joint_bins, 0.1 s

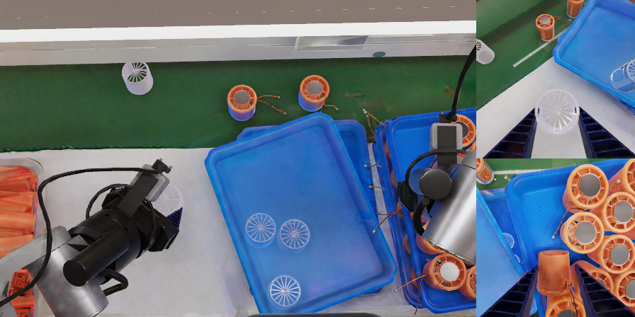R joints -42 -71 36 -130 -56 94 -24, 347 -292 187, 33 -16 -93, -10 -99 13, 54. L joints -16 66 -35 -135 34 53 61, 351 146 145, 53 -40 -75, -61 -79 -1, 53. Camera 141 29 1126, 28 -1 -96, -2 -100 0

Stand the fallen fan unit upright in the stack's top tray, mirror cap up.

128 130 130 130 130 127 128 132 114 108 121 137 120 142 124 94
